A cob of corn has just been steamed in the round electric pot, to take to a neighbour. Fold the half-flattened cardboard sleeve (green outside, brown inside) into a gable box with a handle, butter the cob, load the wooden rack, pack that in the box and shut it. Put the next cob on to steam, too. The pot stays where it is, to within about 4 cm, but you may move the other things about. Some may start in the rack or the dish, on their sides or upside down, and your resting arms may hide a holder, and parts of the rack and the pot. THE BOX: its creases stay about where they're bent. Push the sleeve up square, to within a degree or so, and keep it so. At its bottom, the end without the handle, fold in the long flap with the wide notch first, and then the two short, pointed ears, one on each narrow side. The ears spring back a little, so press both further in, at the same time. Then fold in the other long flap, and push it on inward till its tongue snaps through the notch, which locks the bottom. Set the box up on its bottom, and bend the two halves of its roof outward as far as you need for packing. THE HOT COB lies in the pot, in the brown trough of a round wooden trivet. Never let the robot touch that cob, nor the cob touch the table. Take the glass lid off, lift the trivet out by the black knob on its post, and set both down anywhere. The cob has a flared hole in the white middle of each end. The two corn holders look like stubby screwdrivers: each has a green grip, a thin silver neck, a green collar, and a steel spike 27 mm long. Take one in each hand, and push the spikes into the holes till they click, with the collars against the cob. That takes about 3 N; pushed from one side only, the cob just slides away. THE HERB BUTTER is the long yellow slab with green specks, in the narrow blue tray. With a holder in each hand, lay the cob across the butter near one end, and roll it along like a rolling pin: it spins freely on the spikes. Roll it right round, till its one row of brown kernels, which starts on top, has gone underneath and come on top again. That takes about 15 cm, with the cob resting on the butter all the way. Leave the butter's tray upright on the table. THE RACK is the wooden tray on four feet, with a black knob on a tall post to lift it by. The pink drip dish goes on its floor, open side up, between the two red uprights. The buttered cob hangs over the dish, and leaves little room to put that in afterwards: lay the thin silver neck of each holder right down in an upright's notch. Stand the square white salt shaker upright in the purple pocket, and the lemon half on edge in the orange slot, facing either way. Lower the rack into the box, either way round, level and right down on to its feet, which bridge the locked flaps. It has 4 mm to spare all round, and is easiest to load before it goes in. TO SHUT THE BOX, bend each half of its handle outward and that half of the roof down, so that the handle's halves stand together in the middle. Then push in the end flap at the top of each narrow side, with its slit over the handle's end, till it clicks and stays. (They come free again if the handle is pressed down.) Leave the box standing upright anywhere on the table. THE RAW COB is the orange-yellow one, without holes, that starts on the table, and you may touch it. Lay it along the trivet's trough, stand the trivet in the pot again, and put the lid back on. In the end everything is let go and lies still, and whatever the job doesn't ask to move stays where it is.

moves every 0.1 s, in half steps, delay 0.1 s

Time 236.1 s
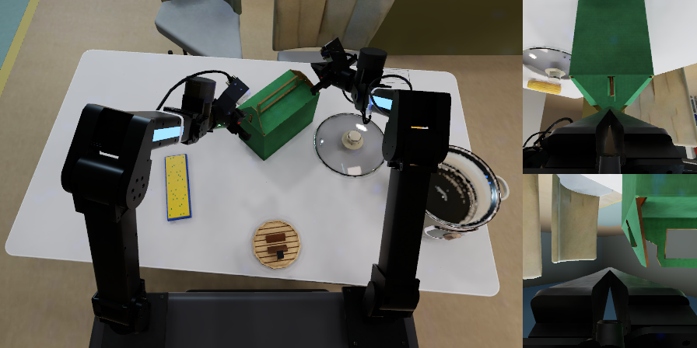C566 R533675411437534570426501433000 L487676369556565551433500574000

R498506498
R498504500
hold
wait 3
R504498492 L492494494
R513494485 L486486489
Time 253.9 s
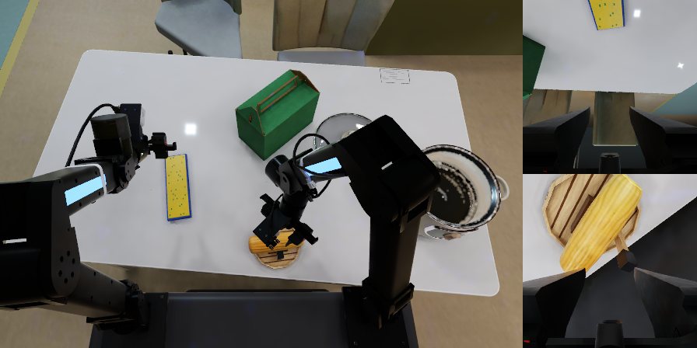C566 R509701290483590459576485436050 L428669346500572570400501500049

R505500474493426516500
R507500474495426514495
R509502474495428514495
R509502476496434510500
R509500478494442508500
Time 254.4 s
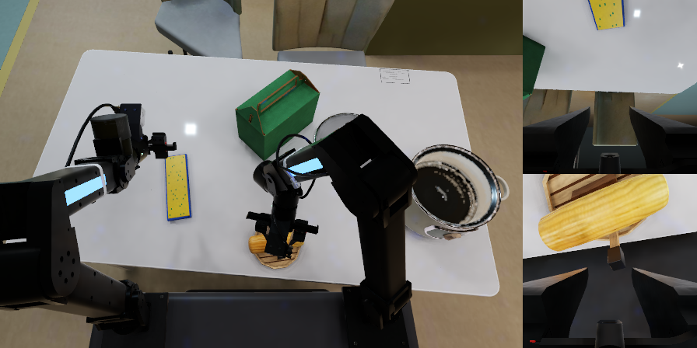C566 R509702286496588452599496485045 L428669346500572570400501500049

R509500482496452506500
R511500484496462504500
R511500488496474500500
R510500490496482498500
R510500492496490496500
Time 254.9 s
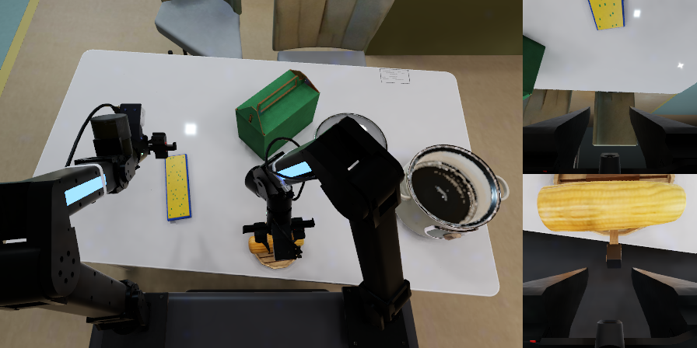C566 R509702284503587451599502511045 L428669346500572570400501500049

R510498492498494496500
R510498492498496496500
R508498492498496496500
R508498494
R508498494
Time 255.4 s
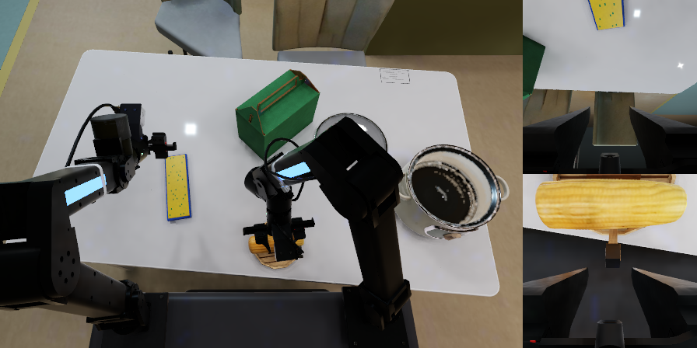C566 R509703284504587451599502513045 L428669346500572570400501500049

R508498496
R508498494
R508498494
R508498496
R508498496
R508498496
R508498496
R508498494
R506498494
R504498496
R504498496
R504500496
R502500496
R502500496
R502498496
R504500496
R504500498
R504500498
R504500496
R504514492
R505530488
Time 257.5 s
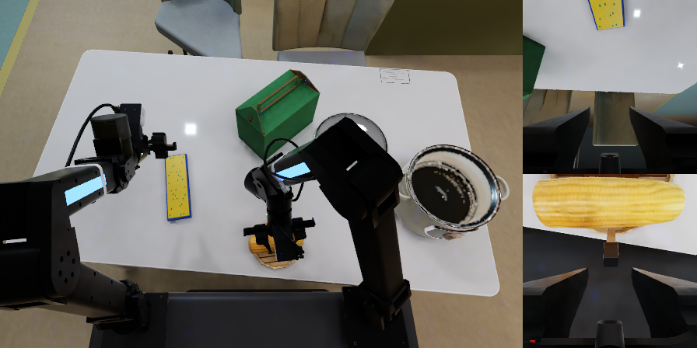C566 R510703283506587451599501514045 L428669346500572570400501500049

R505536488
R500532490
R500526492
R500524492
R502514494
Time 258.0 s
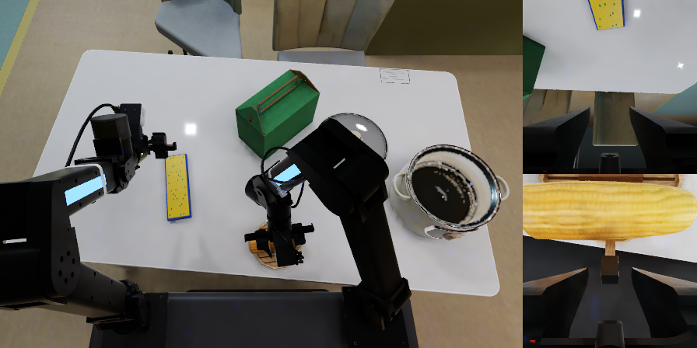C566 R510710281506587451599501514045 L428669346500572570400501500049

R502506496
R502502496498500498460
R502502496498500498460
R502500496498500498469
R502500496498500498484
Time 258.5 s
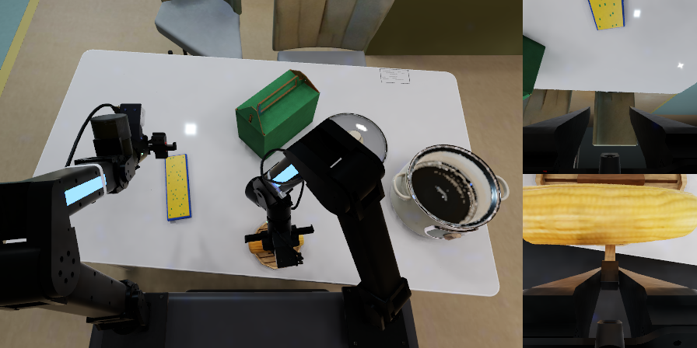C566 R510711281506587451599501514017 L428669346500572570400501500049

R502500496498500498484
R502500496498500498484
R502500496
R502500496
R502500496
R502500496
R502500496
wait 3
R504484500500502500490
R506470502
R510444508500508500490
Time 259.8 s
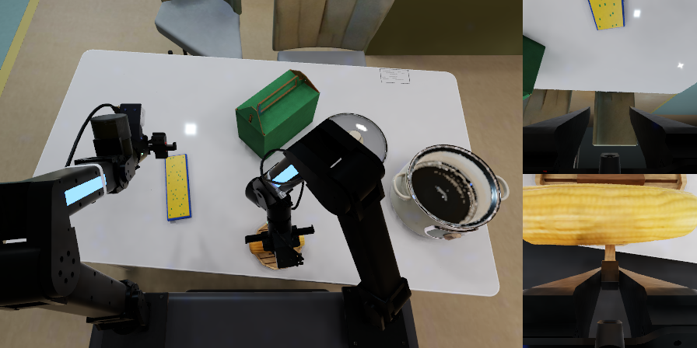C566 R511709280507586450599500514017 L428669346500572570400501500049

R513428515502512502490
R539428524500528502490
R560438533500542500490
R574446542500550500490
R576448546500550500490
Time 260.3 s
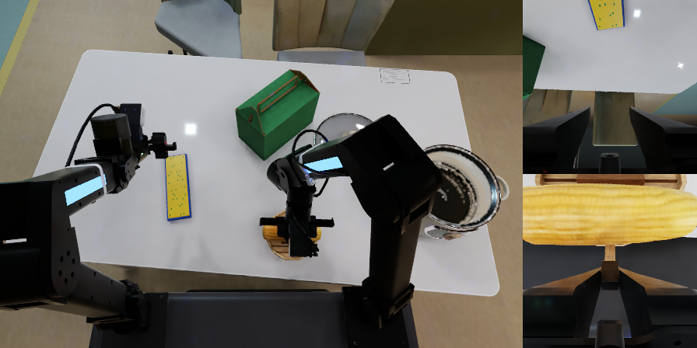C566 R521694287495587451599500489017 L428669346500572570400501500049

R576446544500552500490
R576446542500550502490
R572448537500550502490
R568452537502550502490
R568452539502550502490
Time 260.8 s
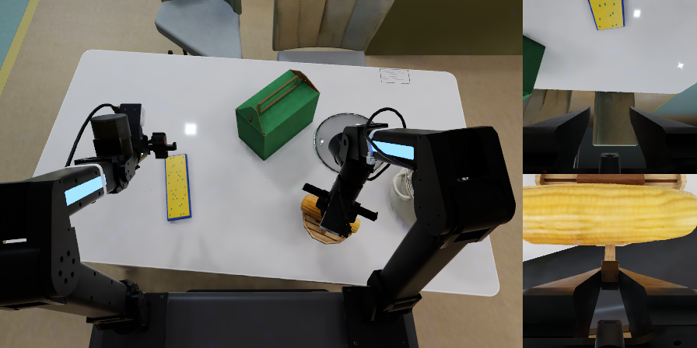C566 R540683296475587457586499449017 L428669346500572570400501500049

R570454541502552502490
R574456542502552502490
R574458542504550502490
R576460544504550500490
R580462546502552500490
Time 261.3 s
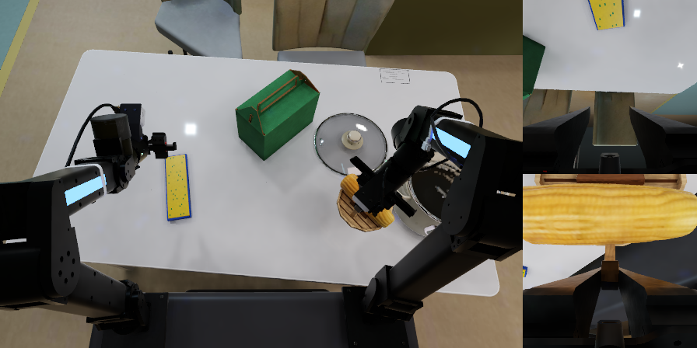C566 R558674305460587471558499418017 L428669346500572570400501500049

R582468546502552500490
R582474544502552502490
R584480544502552502490
R590482548502552500490
R590486546504552500490
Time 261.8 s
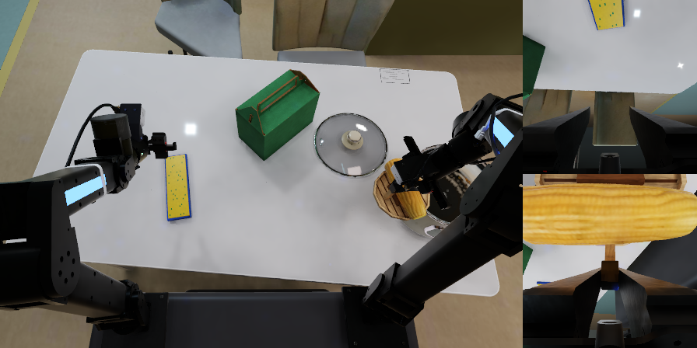C566 R579669315452587489519498402017 L428669346500572570400501500049

R586490544504554500490
R586494544504554500490
R588496548504554500490
R592496548506554498490
R596498551506554498490
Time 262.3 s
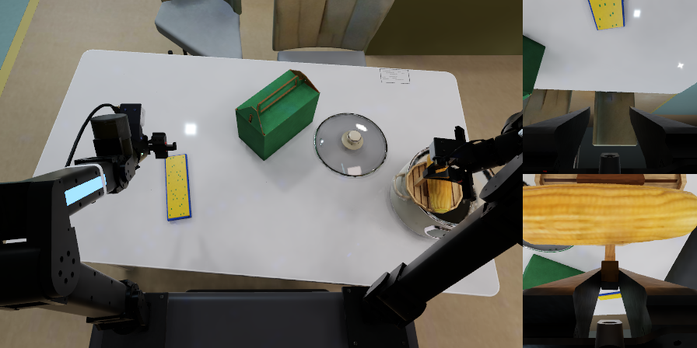C566 R599669324451587510477498403017 L428669346500572570400501500049

R588510546506548498490
R578524544506542498490
R553544533506528498490
R535554526506516496490
R519562517506508496490
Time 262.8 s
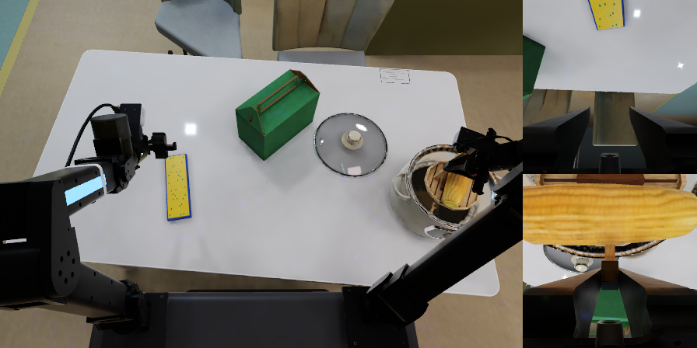C566 R613678330456587522452497412017 L428669346500572570400501500049

R515566515508504496490
R513560515508502496490
R513552515508500496490
R513538513508500496490
R511530513508500496490
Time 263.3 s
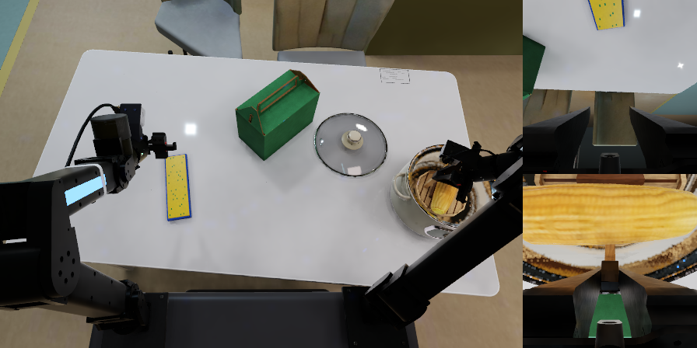C566 R613693330456587522451497413017 L428669346500572570400501500049

R511518513508500496490
R511510513508500496490
R509502512508500496490
R509498512508500498490
R509496512506500498490
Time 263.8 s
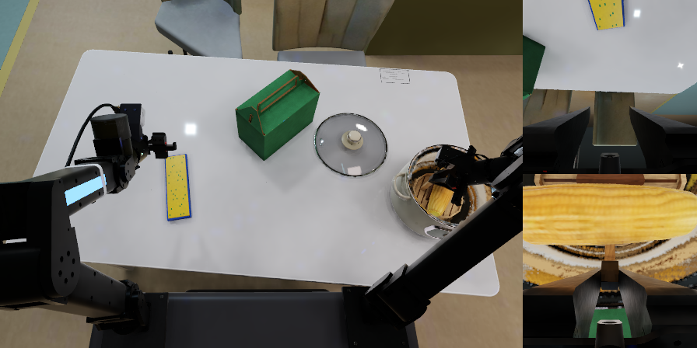C566 R613696330456587522451498413017 L428669346500572570400501500049

R509494512506500498490
R510492510506500496490
R508492510506500496490
R508494510506500496490
R510494510506500496490
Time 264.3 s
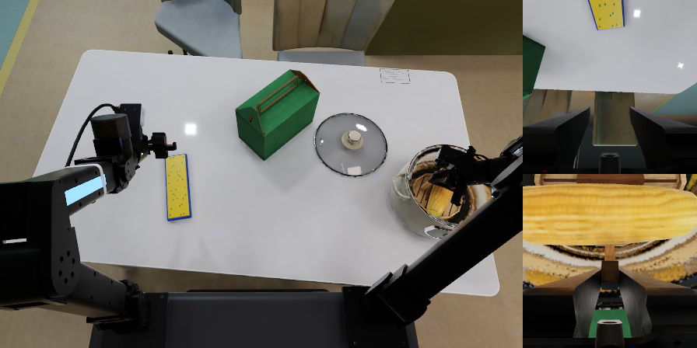C566 R613696330456587522451497413017 L428669346500572570400501500049

R511492513506500496490
R509492512506500496490
R510492510506500496490
R510492510506500496490
R510492510506500496490
R510492510506500496490
R510492510506500496490
R508494510506500498490
R506496508
R504498504
R504498502
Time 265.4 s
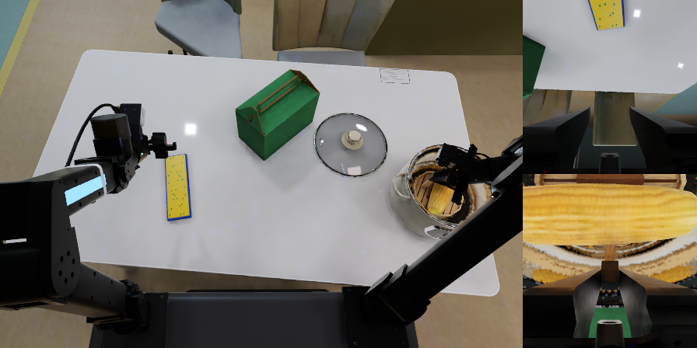C566 R614696331457587524451499413017 L428669346500572570400501500049

R504498502
R504498502
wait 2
R502512502
R502522502
R502526500
R500522500
R500514498
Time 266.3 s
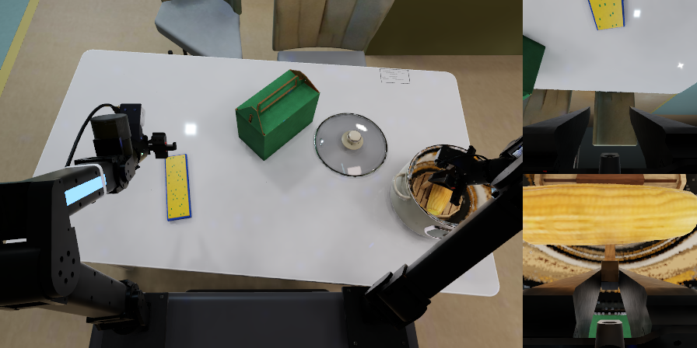C566 R615699332457587525450500413017 L428669346500572570400501500049

R498510498
R498510498500500500526
R498510500498500500526
R500510500498500500520
R500508500
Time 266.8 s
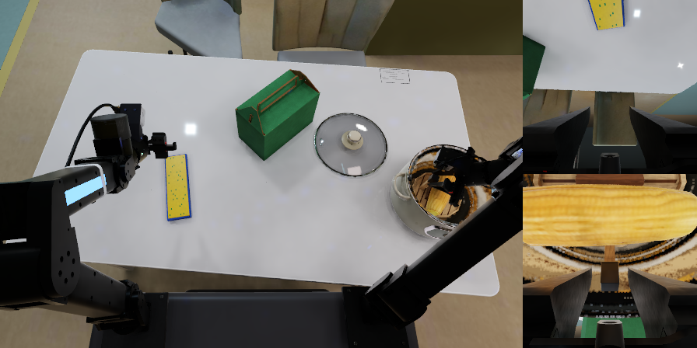C566 R615699332457587525450500413041 L428669346500572570400501500049

R500506498
R500506498
R498506498
R498506498
R500506498
R500506498
R498506498
R498506498
R500506498
R498506498
R498506498
R500506498
R500506498
R498506498
R498506498
R500506498
R500506498
R498506498
R498506498
R500506498
R500506498
R498506498
R498506498
R500506498
R500506498
R498506498
R498506498
R500506498
R500490498
R502476498
R504448498
R508430498
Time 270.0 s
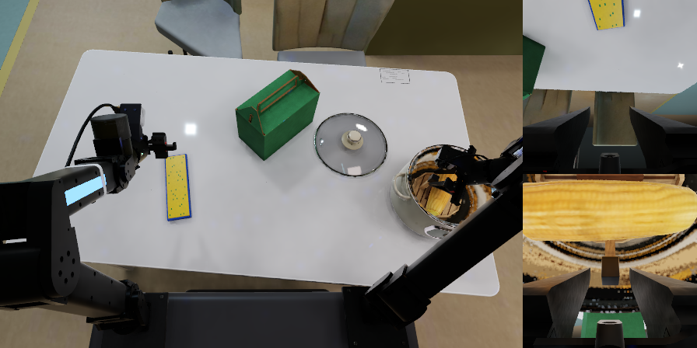C566 R615695332457587525450500413041 L428669346500572570400501500049

R477440527492508500500
R445460555488516499500
R422486578484522499500
R424502580482526497500
R432524575480532495513
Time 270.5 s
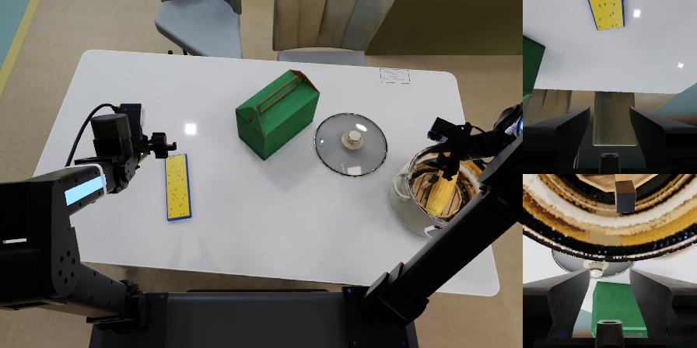C566 R602685345459588523442494419041 L428669346500572570400501500049

R434536575482536495513
R438554573482540493517
R441564571484542491511
R443570569489544487511
R443570569493546486506
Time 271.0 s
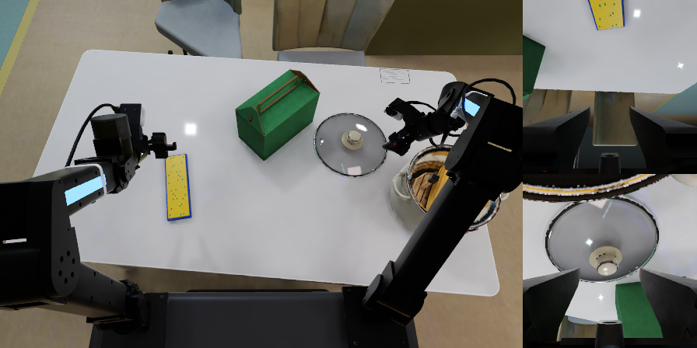C566 R585696361468592521423487438065 L428669346500572570400501500049

R449562560501546484500
R453554552505544482500
R468540547509538482500
R474534541511532484500
R489524527509522488500
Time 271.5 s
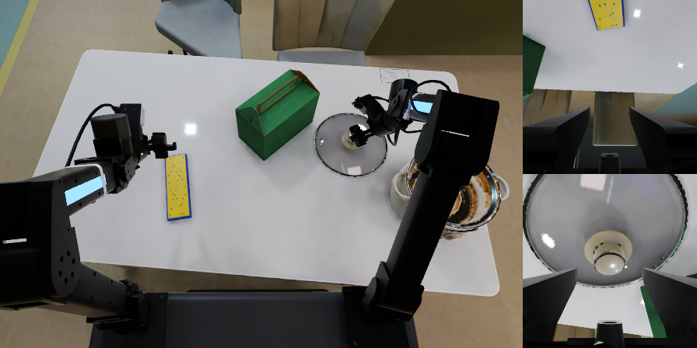C566 R572707372484595529408496462068 L428669346500572570400501500049

R497516520506516490500
R505508512504510492500
R506508508502506494500
R506506504
R508506504
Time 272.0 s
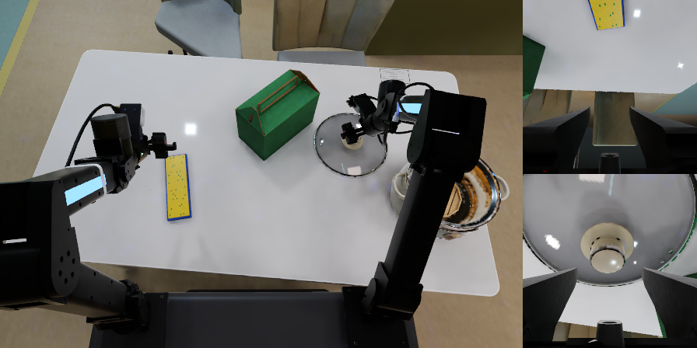C566 R571709373488594531405499467068 L428669346500572570400501500049

R508506504
R506504504
R506504506
R506504506
R506504504
R508504504
R508504506
R508504506
R506504504
R508504504
R508506504
R506506504
R508504506
R508504506
R508504504
R506504504
R506506504
R508506504
R508504504
R506504506
R508506506
R506520508
R506536510
R506540510
R505534512
R505526516504502496500
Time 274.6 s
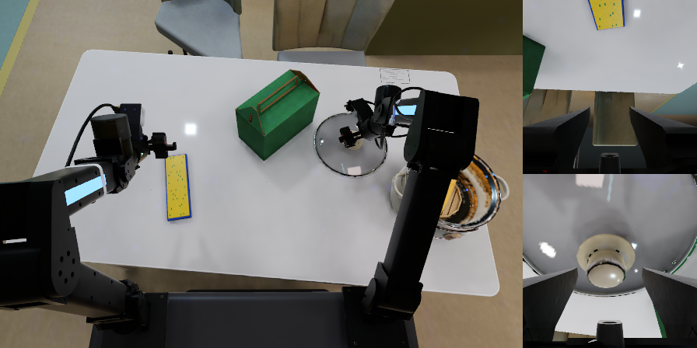C566 R571715373488595530405498467068 L428669346500572570400501500049

R505524516504502496500
R506516510504502496500
R506508508504502496500
R506502508504502496460
R504504506502502496460
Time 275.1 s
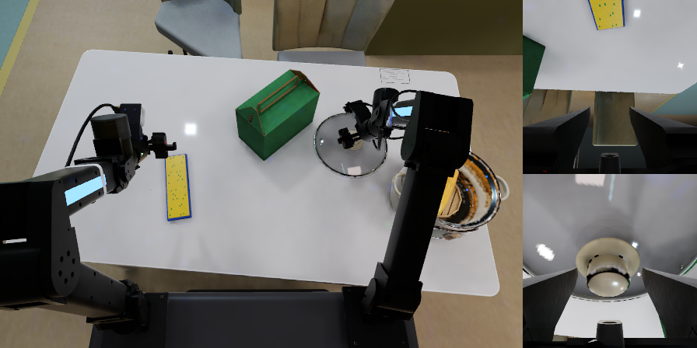C566 R571717375488594531405499468055 L428669346500572570400501500049

R504504506502502496460
R504504506502502496460
R504504504502502496460
R504504504502502496460
R504504506
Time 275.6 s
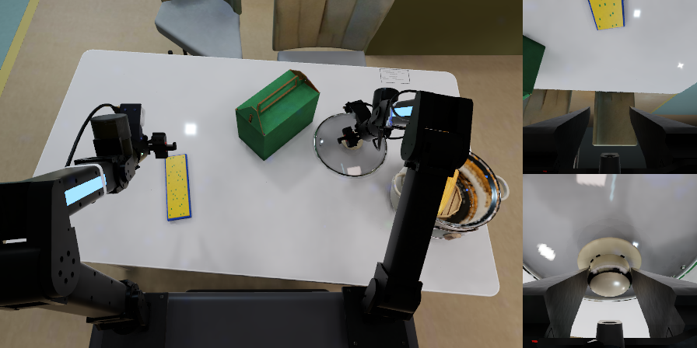C566 R571717375488594531405499468043 L428669346500572570400501500049

R504504506
R504504504
R504504504
R504504506
R504504506
R504504504
R504504504
R504504506
R504504506
R504504504
R504504506
R504504506
R504504504
R504504504
R504504506
R504504506
R504504504
R504504506
R504504506
R504504506
R504504504
R504504504
R504504504
R504504504
R506482510504500496490
R507460516506500496490
R507430512506500496490
R505404512506502498490
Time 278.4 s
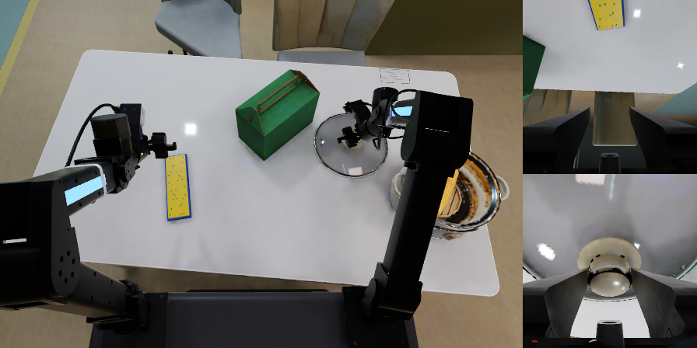C566 R571715374490595529405500469043 L428669346500572570400501500049

R507382512508506500490
R510374504506512500490
R516374493504516500490
R521376485502518502490
R537390470502520502490
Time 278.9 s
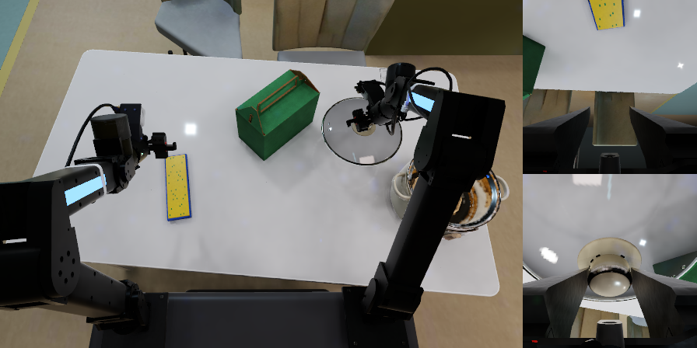C566 R573689372493595531403501477043 L428669346500572570400501500049

R554400457500524502490
R573420445502526500490
R579440438502526500490
R583460432502524500490
R583468432502522500490
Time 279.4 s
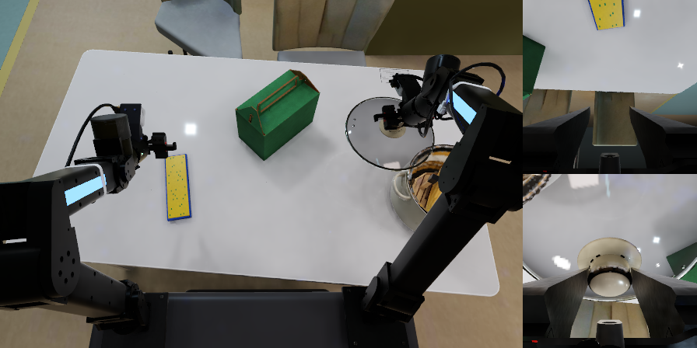C566 R589675357499596529400500496043 L428669346500572570400501500049

R583472432504520500490
R581474434506520500490
R581476434506520500490
R581476434506520500490
R581474434506520500490
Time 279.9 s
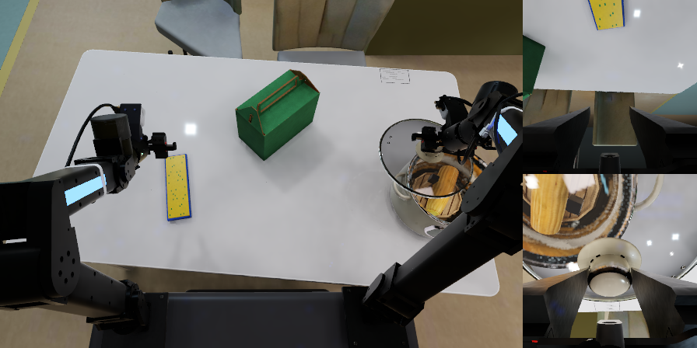C566 R608673338504596527401499516043 L428669346500572570400501500049

R581474432504520500490
R563486449506514500490
R546498466506510498490
R527504487506504498490
R522502499508502498490
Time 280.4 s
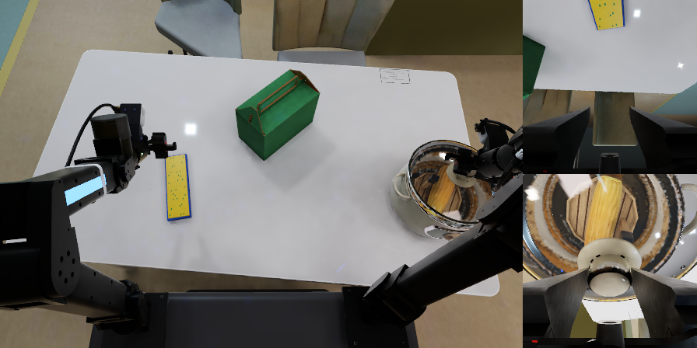C566 R621674324507597524404499529043 L428669346500572570400501500049

R516498503508500498490
R512494505508500498490
R510490508508498498490
R507488512508498498490
R507486512508498498490
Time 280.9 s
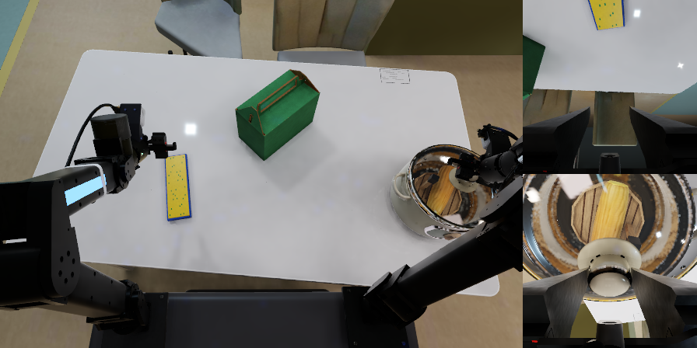C566 R623676323506597524405499530043 L428669346500572570400501500049

R508486510508498498490
R508486510508498498490
R507486512506500496490
R505486512506500496490
R506486510506498496490
